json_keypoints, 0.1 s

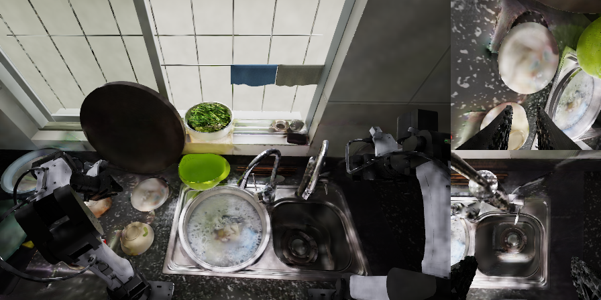R 276 -348 313, 44 2 -90, 0 -100 -3, 94. L 289 445 153, 34 -39 -86, 27 -83 49, 27. Camera -110 24 832, 67 4 -74, 4 -100 -2
{"right": {"points": [223.4, -350.9, 420.9, 275.9, -291.3, 314.4, 275.5, -405.3, 311.4]}, "left": {"points": [248.2, 492.0, 255.6, 295.2, 425.7, 164.3, 282.6, 464.7, 141.5]}}

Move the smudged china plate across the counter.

{"left": {"points": [248.4, 513.6, 210.9, 298.9, 434.5, 132.6, 285.6, 468.0, 103.8]}}
